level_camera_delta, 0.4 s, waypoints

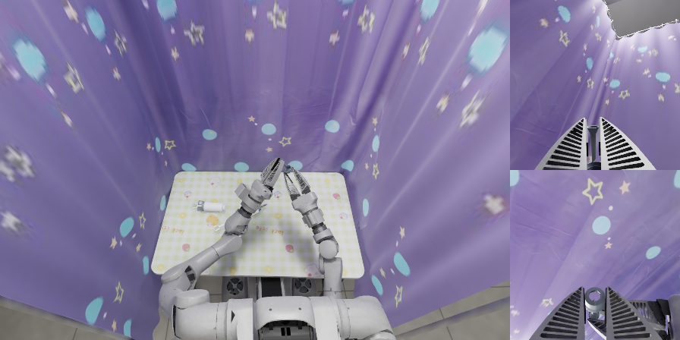R 123 887 686, -41 -33 85, -83 52 -20, 31. L 77 828 693, 56 -66 51, 42 -31 -86, 18. Camera 1255, -2 78 62, 100 3 0

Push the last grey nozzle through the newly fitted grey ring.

R500500501500500500469 L502503497501500499495
